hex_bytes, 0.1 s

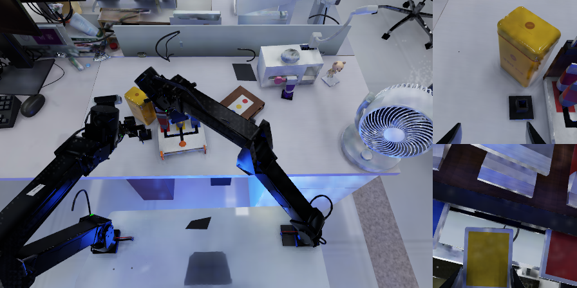R -141 659 571, -4 65 76, -95 21 -22, 35. L -291 656 427, -13 65 75, 99 0 16, 47. Camera 832, 1 88 48, 100 -1 0

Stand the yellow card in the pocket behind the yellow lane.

806803806800800800B85800800800800800800771
